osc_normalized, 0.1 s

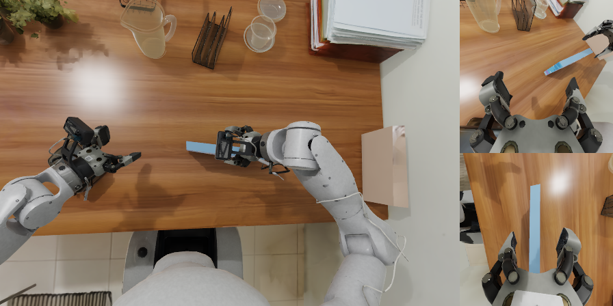R 390 -95 191, 6 57 -82, 100 -7 3, 86. L 390 191 199, 63 -65 -42, -53 -76 38, 111. Camera 303 16 921, 9 -16 -98, 3 -99 16

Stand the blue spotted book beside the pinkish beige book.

[0.000, 0.005, -0.045, 0.000, 0.000, 0.000, -0.41, 0.000, 0.000, 0.000, 0.000, 0.000, 0.000, -0.82]
